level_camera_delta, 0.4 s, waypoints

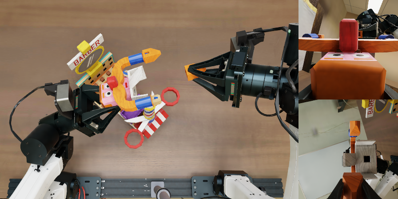R 93 448 192, -90 32 28, 23 92 -31, 18. L -74 535 166, 88 -39 28, 15 -33 -93, 54. Camera 896, 1 96 29, 100 -1 0

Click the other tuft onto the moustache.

R482495481498496502483 L505499512495495496484
